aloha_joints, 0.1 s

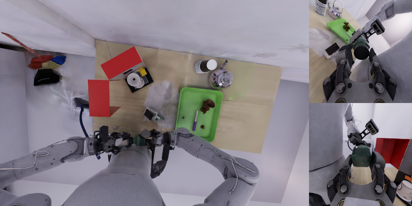R joints -50 -35 -16 -98 -73 -4 -69, 126 -36 275, 1 92 39, 100 -3 5, 51. L joints 86 -19 -23 -131 35 -17 14, 125 21 296, 20 -97 -14, -73 -25 64, 40. Camera 435 -65 912, -18 -3 -98, 11 -99 1
[1.494, -0.334, -0.395, -2.292, 0.614, -0.292, 0.241, 0.33, -0.879, -0.603, -0.286, -1.719, -1.267, -0.073, -1.201, 0.43]

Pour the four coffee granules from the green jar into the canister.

[1.497, -0.315, -0.397, -2.296, 0.614, -0.297, 0.252, 0.00, -0.880, -0.600, -0.285, -1.717, -1.266, -0.075, -1.201, 0.09]
